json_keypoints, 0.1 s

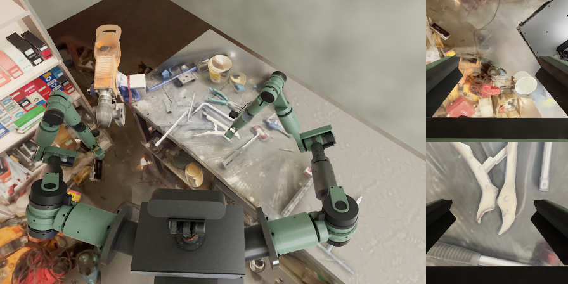R 475 -132 72, 18 30 -94, 86 -51 0, 75. L 339 454 50, -9 -2 -100, -63 -77 7, 75. Camera -161 -46 1072, 49 0 -87, 3 -100 2
{"right": {"points": [453.3, -167.6, 184.4, 433.7, -107.7, 71.6, 515.8, -156.3, 71.9]}, "left": {"points": [350.2, 457.0, 169.2, 309.4, 417.3, 53.3, 369.4, 491.1, 46.2]}}

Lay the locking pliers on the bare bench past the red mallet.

{"right": {"points": [457.1, -152.6, 182.9, 434.2, -93.9, 70.1, 518.5, -138.5, 70.2]}}
